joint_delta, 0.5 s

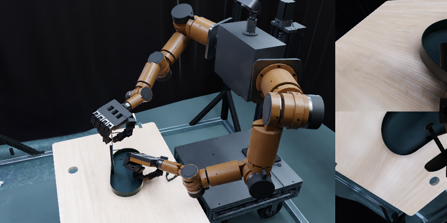R joints 158 -102 3 13 -62 -28 -51, 635 14 165, 15 -3 -99, -99 4 -15, 0, tips -101 -87 135, -82 -92 132, -53 -93 111, -37 -90 43, -18 -109 36. L joints -94 -90 -94 71 -100 -36 -40, 536 168 15, 29 27 -92, 89 -42 16, 0, tips -101 88 134, -85 96 131, -43 76 98, -37 91 43, -19 109 35. Camera 787 1239 1165, -28 -77 -56, -94 34 0

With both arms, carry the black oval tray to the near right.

R475576601723620441236500t500500500i500500500m500500499r500500499l500500500 L502517549579571554383500t500501499i500500499r500500500l500500499
